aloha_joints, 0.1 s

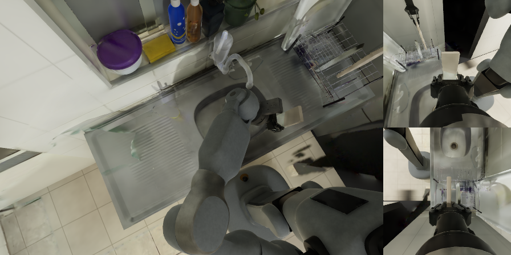R joints -93 -53 16 68 61 27 -75, 426 -567 327, 1 8 -100, 100 0 1, 17. L joints 125 58 -79 -98 -79 2 54, 365 -67 276, -29 -66 -70, -91 41 0, 58. Camera 362 340 1076, 17 -10 -98, -46 -89 1
[2.180, 1.020, -1.378, -1.712, -1.372, 0.038, 0.936, 0.57, -1.620, -0.924, 0.276, 1.191, 1.064, 0.468, -1.306, 0.17]

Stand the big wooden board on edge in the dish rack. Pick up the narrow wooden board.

[2.180, 1.020, -1.378, -1.712, -1.372, 0.038, 0.936, 0.17, -1.623, -0.926, 0.272, 1.193, 1.065, 0.467, -1.306, 0.00]
